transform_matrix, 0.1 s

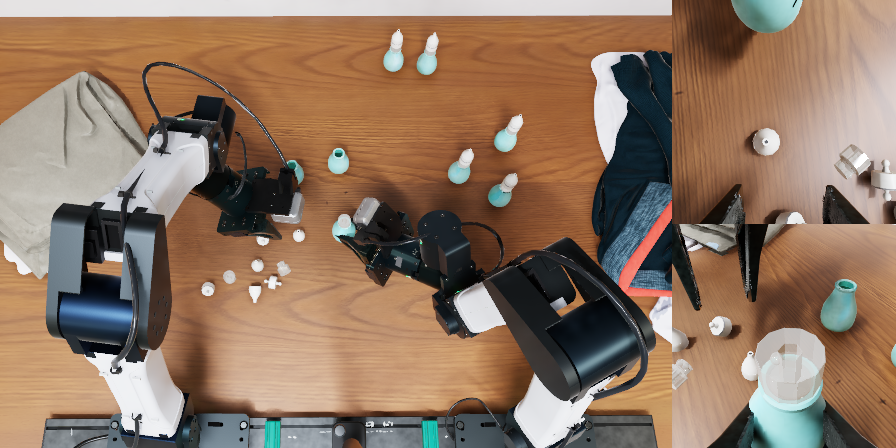R 306 6 69, 47 80 -36, 86 -51 -1, 27. L 317 116 71, -15 -54 -83, -98 17 7, 38. Camera 24 30 908, 33 -1 -94, 0 -100 1
right matrix: 0.193 0.860 0.472 0.306 0.308 -0.510 0.803 0.006 0.931 -0.010 -0.364 0.069; gripper: 0.027
left matrix: -0.107 -0.983 -0.149 0.317 -0.827 0.171 -0.535 0.116 0.552 0.065 -0.831 0.071; gripper: 0.038

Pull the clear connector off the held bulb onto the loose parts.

right matrix: 0.193 0.860 0.472 0.306 0.309 -0.510 0.803 0.006 0.931 -0.010 -0.364 0.069; gripper: 0.016
left matrix: -0.127 -0.983 -0.133 0.320 -0.672 0.184 -0.717 0.069 0.729 -0.001 -0.684 0.113
